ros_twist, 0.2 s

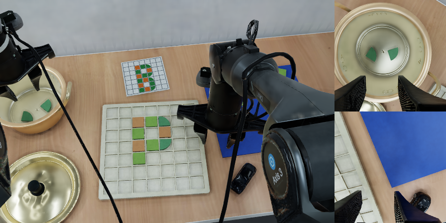R 252 -139 56, -8 -1 -100, -35 -94 4, 44. L 375 234 118, 10 2 -100, 46 -89 3, 42. Camera -31 -5 655, 51 -6 -86, -11 -99 0

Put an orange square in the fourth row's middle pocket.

right_twist: {linear: {x: 0.002, y: -0.088, z: 0.000}, angular: {x: -0.01, y: -0.06, z: -0.15}}
right_gripper: {position: 0.045}
left_twist: {linear: {x: 0.000, y: 0.000, z: 0.000}, angular: {x: 0.00, y: 0.00, z: 0.00}}
left_gripper: {position: 0.042}
